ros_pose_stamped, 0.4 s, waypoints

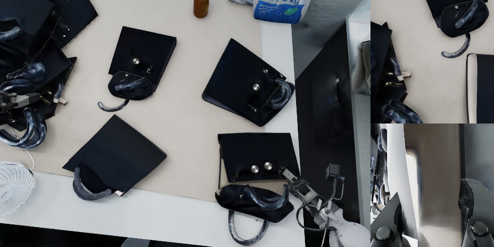R 377 -294 49, 69 64 -35, -12 -37 -92, 42. L 460 434 343, 75 -33 -57, -41 -91 -1, 121. Camera 240 8 909, 29 4 -96, 14 -99 0
right_pose: {position: {x: 0.3769, y: -0.2944, z: 0.0486}, orientation: {x: -0.779, y: 0.255, z: -0.276, w: 0.501}}
right_gripper: {position: 0.0415}
left_pose: {position: {x: 0.4600, y: 0.4341, z: 0.3429}, orientation: {x: 0.864, y: -0.191, z: 0.456, w: 0.092}}
left_gripper: {position: 0.1206}

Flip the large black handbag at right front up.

right_pose: {position: {x: 0.3673, y: -0.2901, z: 0.0330}, orientation: {x: -0.788, y: 0.253, z: -0.264, w: 0.496}}
right_gripper: {position: 0.0307}
